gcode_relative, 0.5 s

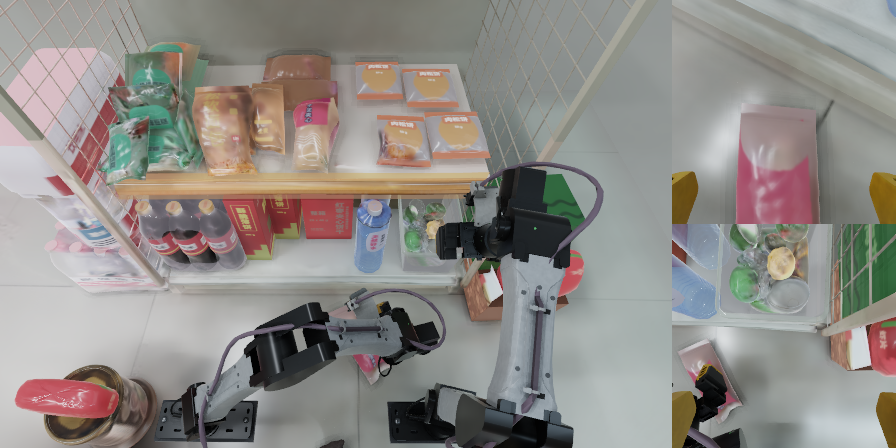R 275 -292 423, 47 1 -88, 3 -100 0, 93. L 227 -87 131, 61 34 -72, 50 -86 2, 89. Camera -97 -38 1048, 55 1 -83, 1 -100 -1

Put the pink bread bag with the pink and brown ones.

T1 G91 G1 X0.0 Y0.0 Z0.0 A0.0 B0.0 C0.0 S94.0
T2 G91 G1 X0.4 Y-0.7 Z-0.3 A-0.1 B0.0 C0.2 S90.2
